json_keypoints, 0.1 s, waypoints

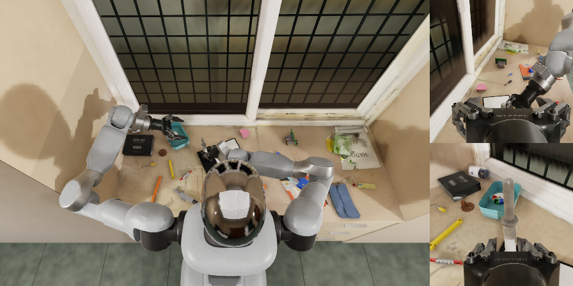R 503 112 113, 51 58 -63, 74 -67 -2, 36. L 490 185 344, 15 -85 -51, -97 -22 8, 102. Camera -151 26 1309, 50 2 -86, 0 -100 -2
{"right": {"points": [441.2, 42.2, 188.7, 482.0, 131.3, 113.9, 523.7, 93.5, 112.8]}, "left": {"points": [472.5, 286.7, 405.5, 431.0, 171.7, 349.2, 549.5, 198.3, 339.4]}}

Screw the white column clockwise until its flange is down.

{"right": {"points": [468.0, 19.3, 191.2, 482.9, 118.7, 119.9, 533.4, 95.2, 119.5]}, "left": {"points": [472.8, 286.6, 405.4, 431.3, 171.6, 349.2, 549.7, 198.3, 339.1]}}
